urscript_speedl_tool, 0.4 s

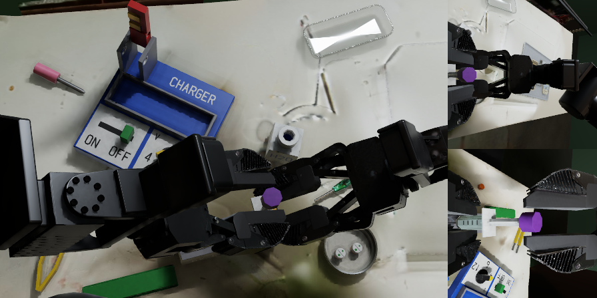R 112 739 158, -85 48 -23, -26 0 97, 20. L 101 644 155, 79 57 22, 26 1 -97, 28. Camera 857, 8 95 31, 100 -8 0

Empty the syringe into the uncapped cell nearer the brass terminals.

speedl(in_tool([-0.013, 0.001, 0.010, 0.00, 0.01, -0.01]), a=5) # right
rq_move(234) # right
speedl(in_tool([-0.015, 0.000, 0.013, 0.01, 0.02, -0.01]), a=5) # left
rq_move(163) # left
